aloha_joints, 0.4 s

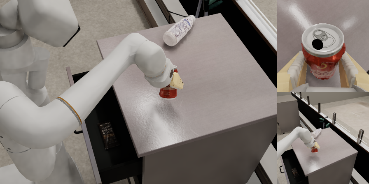R joints -10 -4 37 89 -4 64 -22, 489 -113 89, 44 19 -88, 73 -64 23, 64. Camera 111 -797 1018, 22 58 -78, 93 -36 0
[-0.175, -0.064, 0.645, 1.550, -0.077, 1.123, -0.380, 0.38]

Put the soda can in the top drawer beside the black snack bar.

[-0.178, -0.097, 0.658, 1.572, -0.082, 1.197, -0.422, 0.34]
